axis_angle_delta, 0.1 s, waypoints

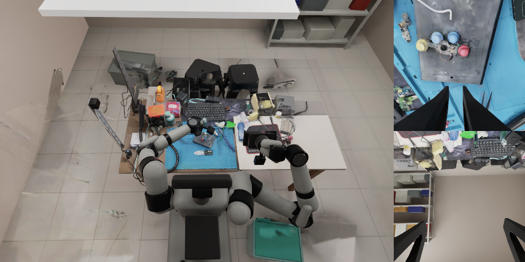R 274 -253 421, 78 -1 -62, 1 100 -1, 89. L 482 6 56, -1 1 -100, -95 31 1, 16. Camera -186 15 1228, 51 -1 -86, -1 -100 0

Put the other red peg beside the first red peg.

left position: -1.4 -3.4 -0.4; rotation: -0.06 -0.08 0.99 5.7; gripper: 1.6
